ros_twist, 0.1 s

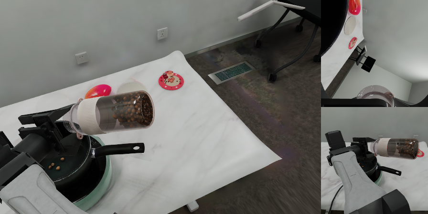R 150 275 285, 89 39 -24, 4 44 90, 60. Camera 1 -122 745, 49 45 -74, 67 -74 0

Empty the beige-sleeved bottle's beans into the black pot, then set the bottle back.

twist: {linear: {x: 0.064, y: -0.064, z: -0.004}, angular: {x: 0.62, y: 0.28, z: -0.14}}
gripper: {position: 0.019}
